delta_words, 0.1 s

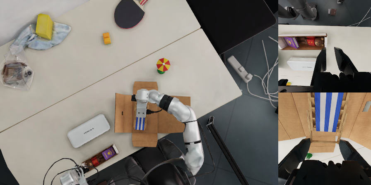R 16 1281 147, -1 100 4, -100 -1 9, 70. L -270 1277 -189, 0 100 0, -85 0 -53, 21. Camera 1354, 0 99 14, 100 0 0

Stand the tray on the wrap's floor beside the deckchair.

R left 6 down 4 away 3 tipaway 1 ccw 3 tipright 1 close 12 L right 1 down 1 away 2 cw 1 open 1
